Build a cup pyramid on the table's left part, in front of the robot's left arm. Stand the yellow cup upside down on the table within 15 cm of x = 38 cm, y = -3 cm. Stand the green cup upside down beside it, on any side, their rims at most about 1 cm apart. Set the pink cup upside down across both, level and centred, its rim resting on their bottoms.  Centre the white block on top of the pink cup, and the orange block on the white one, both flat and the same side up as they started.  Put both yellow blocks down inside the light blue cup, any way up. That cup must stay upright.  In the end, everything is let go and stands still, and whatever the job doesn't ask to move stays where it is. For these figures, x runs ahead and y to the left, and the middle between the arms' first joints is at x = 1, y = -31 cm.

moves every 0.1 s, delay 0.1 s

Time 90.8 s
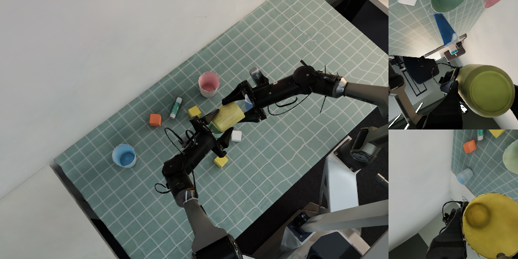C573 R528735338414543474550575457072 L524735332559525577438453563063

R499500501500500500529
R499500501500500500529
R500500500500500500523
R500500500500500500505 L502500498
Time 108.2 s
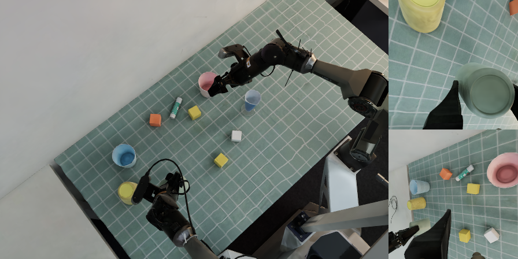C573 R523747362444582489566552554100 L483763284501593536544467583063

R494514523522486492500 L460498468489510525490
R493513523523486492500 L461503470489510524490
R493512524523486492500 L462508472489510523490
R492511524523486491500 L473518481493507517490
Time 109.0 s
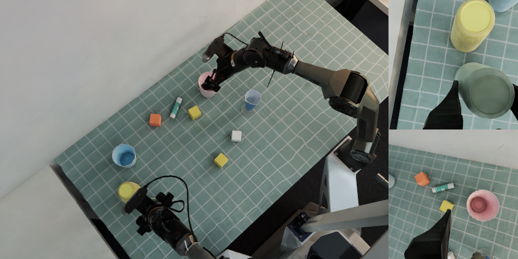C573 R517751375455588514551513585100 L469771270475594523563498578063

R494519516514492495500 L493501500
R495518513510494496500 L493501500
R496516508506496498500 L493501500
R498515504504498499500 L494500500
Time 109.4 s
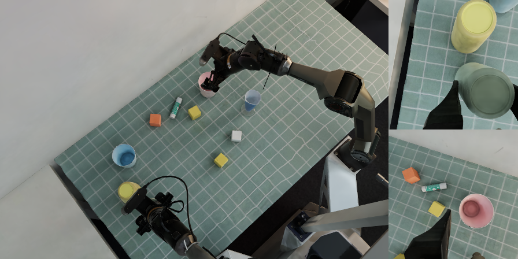C573 R516756379457588520546503589100 L468771270474594523563498578063

R499515503503498499500 L496500500
R500517502502498498500 L498500500
R501517502502498498500
R501517502502498498500
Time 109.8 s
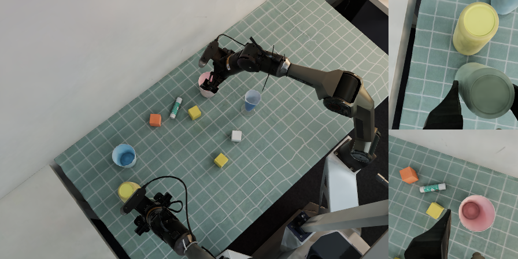C573 R515758379456588520546502589100 L467772270473593523563499578063

R501514502502499498500
R501511502
R501509502
R501509502
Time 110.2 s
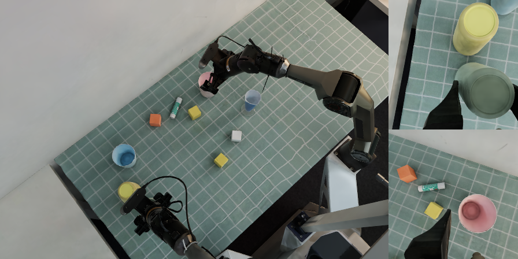C573 R515760379457588521546502589100 L467772270473593523563499578063

R501508502
R501508502
R501507501
R500505500
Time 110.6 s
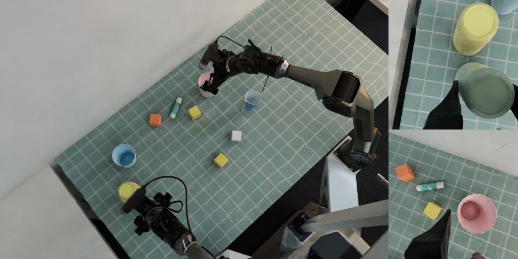C573 R515761380457588521545500589100 L467772270473593523563499578063

R500503500
hold
hold
hold
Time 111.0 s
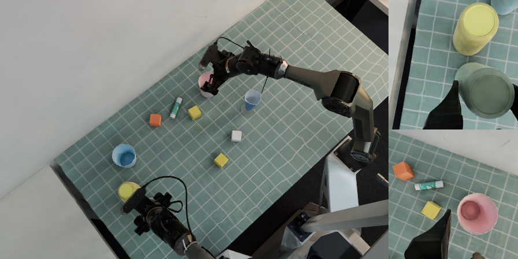C573 R516762380458588522545500589100 L467772270473593523563499578063

hold
R498512499
R495525498
R494533499 L493505502
R494535500 L487510503
R495526502 L488513503
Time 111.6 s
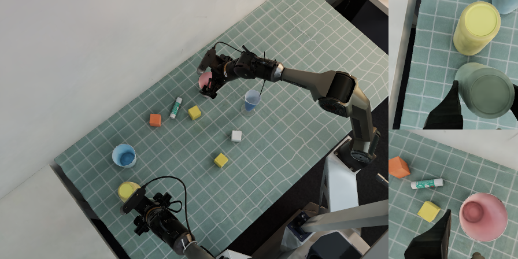C573 R514770379458588521544499590100 L466773270473594522563500577063

R496518502 L492512504
R497508502 L496508504
R499503501 L499507502
L501505500
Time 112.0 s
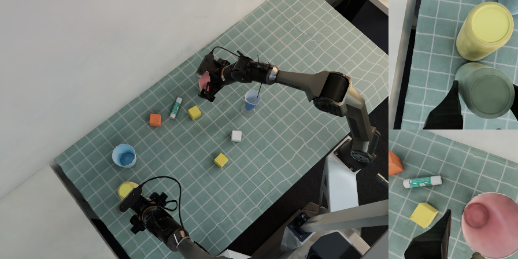C573 R513776380458588521544499590100 L463776271472593522564501577063

L502504500
R500499500500500500460 L502502500
R500499500500500500460 L502502500
R500499500500500500460 L502501500
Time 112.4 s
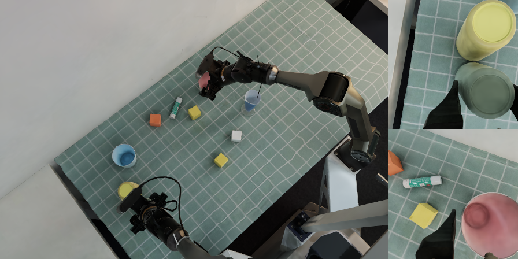C573 R513776380458588522544499590079 L463777271472593523564501577063

R500499500500500500460 L502501500
R500499500500500500460 L502501500
R500499500500500500460
L501500500501500500520
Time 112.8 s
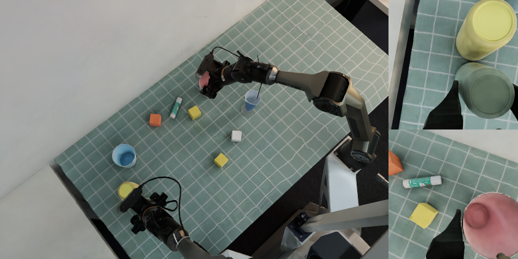C573 R513776380458588522544499590072 L463777271472593523564500577063

L500500500500500501520
L500500500500500501516
hold
hold
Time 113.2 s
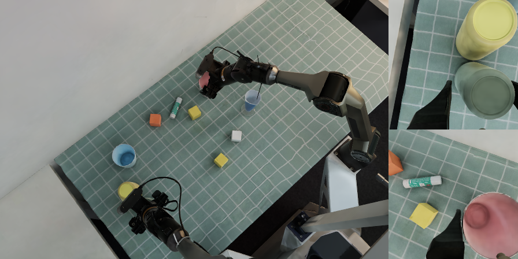C573 R513776380458588522544499590072 L464778271472593523563500578081

hold
hold
R499490500 L500490500
R499481500 L499480501
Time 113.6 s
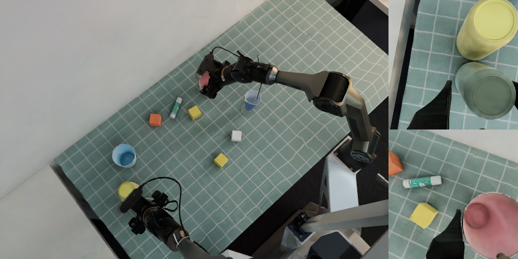C573 R513776380458588522544499590072 L463778270472593523563500578081

R500469495496502502490 L500465500
R502460490493503503490 L501454500
R504463482488506506490 L510453503502498495509
R504470476484508507490 L518456506505496491509
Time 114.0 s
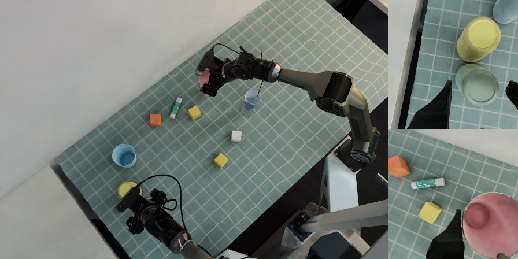C573 R514767377457589518546504589072 L463765271471593523562500578085

R504481478485507507490 L521467508505496490505
R506488476483508506490 L526479515508495486500
R508490474481510506490 L530487521510493483500
R508488472478512507490 L533493526511491480500
